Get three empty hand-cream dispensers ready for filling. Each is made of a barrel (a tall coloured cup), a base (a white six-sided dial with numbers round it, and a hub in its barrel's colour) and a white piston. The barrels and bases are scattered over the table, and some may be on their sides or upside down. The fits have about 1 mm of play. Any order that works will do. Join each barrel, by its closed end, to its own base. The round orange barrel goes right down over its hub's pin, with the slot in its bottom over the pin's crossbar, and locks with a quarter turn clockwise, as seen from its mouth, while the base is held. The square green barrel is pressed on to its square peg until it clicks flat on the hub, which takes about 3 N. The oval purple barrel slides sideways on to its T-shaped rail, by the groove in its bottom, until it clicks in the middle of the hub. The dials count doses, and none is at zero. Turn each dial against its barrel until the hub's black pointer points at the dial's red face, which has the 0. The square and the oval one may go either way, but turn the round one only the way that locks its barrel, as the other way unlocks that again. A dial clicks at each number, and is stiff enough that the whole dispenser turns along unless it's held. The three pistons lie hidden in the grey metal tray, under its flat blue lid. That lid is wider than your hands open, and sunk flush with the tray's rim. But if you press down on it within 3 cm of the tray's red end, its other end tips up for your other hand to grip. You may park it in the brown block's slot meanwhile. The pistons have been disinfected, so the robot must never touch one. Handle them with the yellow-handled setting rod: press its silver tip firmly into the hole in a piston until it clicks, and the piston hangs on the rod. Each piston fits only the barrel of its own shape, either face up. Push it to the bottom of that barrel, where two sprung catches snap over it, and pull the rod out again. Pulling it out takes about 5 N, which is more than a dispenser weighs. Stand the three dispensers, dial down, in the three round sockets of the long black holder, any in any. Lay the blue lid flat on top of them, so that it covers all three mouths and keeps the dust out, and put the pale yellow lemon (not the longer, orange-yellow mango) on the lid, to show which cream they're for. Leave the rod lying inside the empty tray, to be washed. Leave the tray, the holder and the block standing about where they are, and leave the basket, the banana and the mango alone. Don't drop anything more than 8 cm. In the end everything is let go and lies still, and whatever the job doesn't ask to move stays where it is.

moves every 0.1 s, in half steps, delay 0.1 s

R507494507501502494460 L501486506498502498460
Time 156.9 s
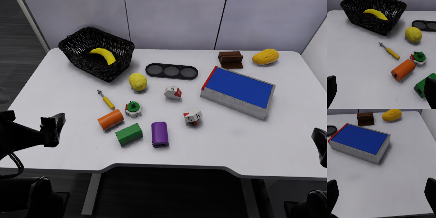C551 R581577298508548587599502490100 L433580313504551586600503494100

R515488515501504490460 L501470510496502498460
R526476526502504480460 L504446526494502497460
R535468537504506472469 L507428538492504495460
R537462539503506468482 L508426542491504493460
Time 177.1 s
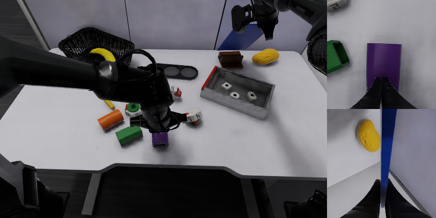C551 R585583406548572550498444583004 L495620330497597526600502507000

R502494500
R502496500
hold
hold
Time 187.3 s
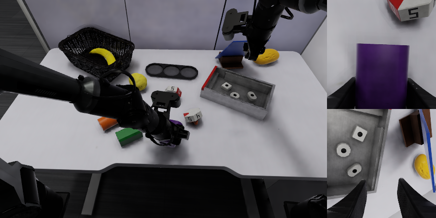C551 R563589377512593536533462587035 L504626327532591527589480460050

R449496444489508535500 L522468502518524480490
R443496439487508539500 L524464504522526478490
R454498450489506531500 L520468504518520480490
R449504448487506533500 L521466506522520480490
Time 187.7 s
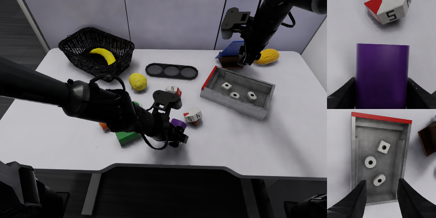C551 R554589367494595529544476587035 L507624326544585529580477444050

R443512443481508536500 L519464508526522478490
R454510454484506529500 L517468509521518482490
R450516452480506530500 L517470511527520484490
R445524446477508532500 L515474513531522485490
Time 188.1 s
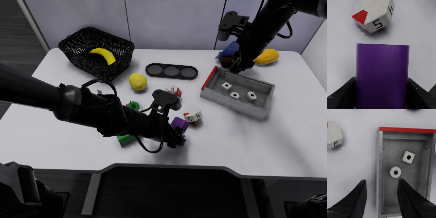C551 R548591361482596522549490587035 L508622327553578531572478434050

R456518458480506526500 L513476511527518488490
R452516454478508528500 L509478515529516487490
R445516448475510532500 L506482518533518487490
R437520441469512537500 L500484522541520488490
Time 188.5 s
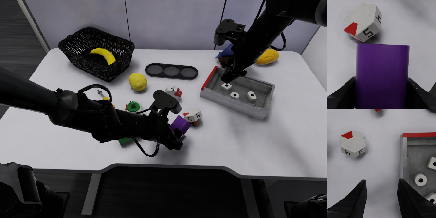C551 R541595353469594511553508584035 L509621327561571536562485423050

R435516439467514539500 L498484524543518490490
R435510441467516537500 L494482527548516494490
R437506443467516537500 L490478529548514494490
R439502447467518537500 L483476532550510496490
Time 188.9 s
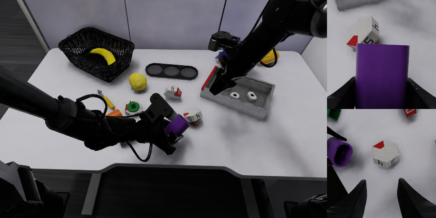C551 R532598346454589500557530577035 L507621329567561542553500415050

R441498449467518537500 L479474532548508498490
R457496466476512526500 L486476525536504497490
R459496471480510524500 L488476523530500497490
R462500475482510522500 L488478521526500498490
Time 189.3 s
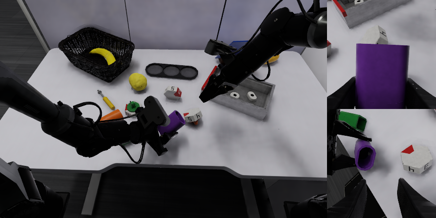C551 R525598339440580492557549566035 L504619332570551550547519414050

R462504475484510519500 L488480521524500500490
R466508481487508515500 L491482517520498498490
R471508488491506511500 L493484515516498499490
R475510494495506508500 L495486514512496497490
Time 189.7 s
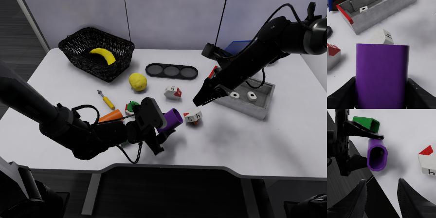C551 R520599335434574488555559559035 L503618334570547553545529416050

R478510496495504508500 L495486512510496497490
R482508498497504506500 L497488512508496497490
R484510497498502504500 L497488512506498497490
R484512497 L499488510506498497490
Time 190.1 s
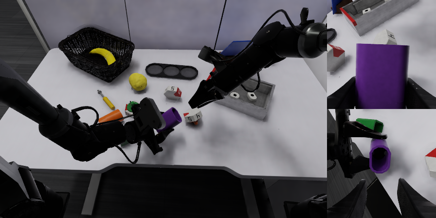C551 R517600335432572487555562556035 L502617334570545555545531417050

R484512499 L501490508
R488508499 L503490506
R492504501 L503488506
R494502501 L501490506
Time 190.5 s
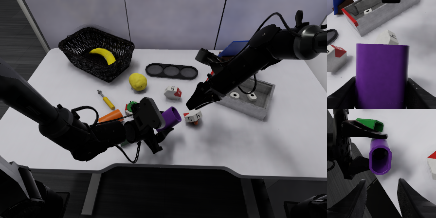C551 R516601334432572487555562556035 L502617335570544556546532417050

R494502501 L501494506
R494502501 L500494504
R496502500 L500496504
hold
